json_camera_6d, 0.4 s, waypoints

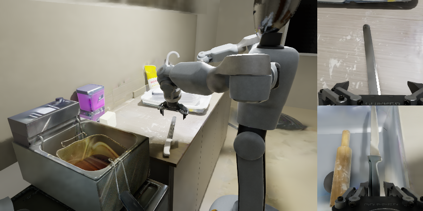R 388 -188 1822, 19 59 79, 89 23 -38, 27. L 74 60 1049, 9 57 82, 96 18 -23, 102. Camera 685, 0 -93 -37
{"right": {"position": [0.388, -0.188, 1.822], "rotation": [0.409, -0.777, 0.479, 0.893, 0.234, -0.385], "gripper": 0.027}, "left": {"position": [0.074, 0.060, 1.049], "rotation": [0.275, -0.806, 0.525, 0.957, 0.176, -0.231], "gripper": 0.102}}

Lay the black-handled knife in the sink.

{"right": {"position": [0.388, -0.188, 1.822], "rotation": [0.409, -0.776, 0.480, 0.893, 0.233, -0.384], "gripper": 0.000}, "left": {"position": [0.036, 0.082, 0.885], "rotation": [0.171, -0.525, 0.834, 0.985, 0.064, -0.162], "gripper": 0.102}}
